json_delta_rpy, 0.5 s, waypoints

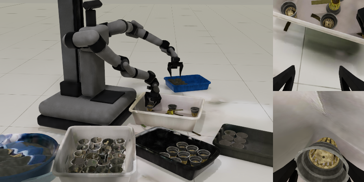R 262 281 46, -32 9 -94, 79 58 -21, 55. L 392 462 226, 22 -53 -82, -93 -36 -1, 61. Camera 890 -1644 893, -33 88 -34, 94 35 0

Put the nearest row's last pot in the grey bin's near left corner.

{"right": {"position": {"x": 0.0, "y": 0.9, "z": 0.8}, "rotation": {"roll": 0.1, "pitch": 0.0, "yaw": 0.1}, "grip": 0.78}, "left": {"position": {"x": -0.9, "y": -0.7, "z": -1.0}, "rotation": {"roll": -0.2, "pitch": 0.2, "yaw": 0.1}, "grip": 0.69}}
